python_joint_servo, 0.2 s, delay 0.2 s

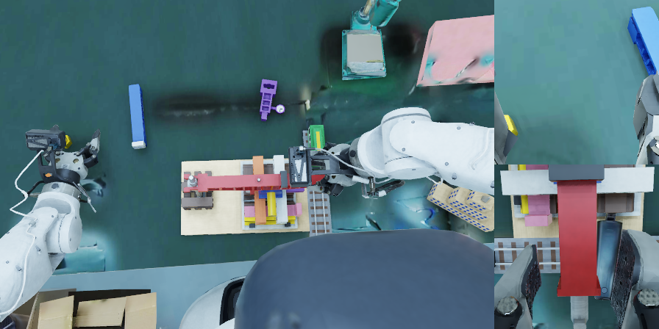R joints 24 -43 -39 -110 -14 -24 30, 366 -93 197, 3 51 -86, 100 -5 1, 45. L joints 53 -28 -16 -80 12 13 27, 520 410 126, 95 -8 -30, -9 -100 -3, 76. Camera 170 52 1050, 26 -2 -97, -7 -100 0
right.servo_j([0.413, -0.746, -0.675, -1.916, -0.246, -0.411, 0.517])
right.gripper.move(0.045)
left.servo_j([0.917, -0.483, -0.279, -1.397, 0.209, 0.220, 0.464])
left.gripper.move(0.076)

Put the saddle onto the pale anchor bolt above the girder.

right.servo_j([0.413, -0.746, -0.675, -1.917, -0.245, -0.411, 0.517])
left.servo_j([0.964, -0.417, -0.316, -1.507, 0.007, 0.398, 0.347])
